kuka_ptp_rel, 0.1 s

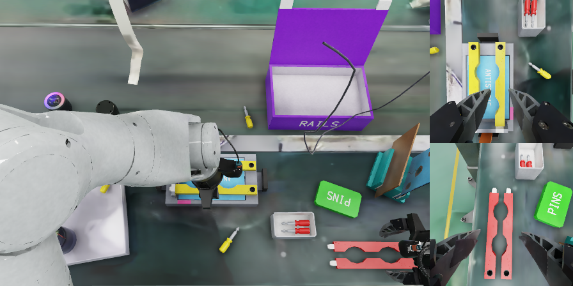R joints 7 36 -17 -119 11 -11 83, 155 -412 60, 0 34 -94, 100 2 0, 78. L joints 124 93 -120 -117 -111 15 -21, 305 -2 94, 1 -18 -98, -100 0 -1, 33. Camera 96 -2 859, 38 0 -92, 1 -100 1

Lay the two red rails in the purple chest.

R: PTP_REL {A1 -0.18, A2 -0.19, A3 -1.40, A4 -0.01, A5 -0.84, A6 -0.02, A7 -1.25}
R: GRIP(78.8)
L: GRIP(32.3)
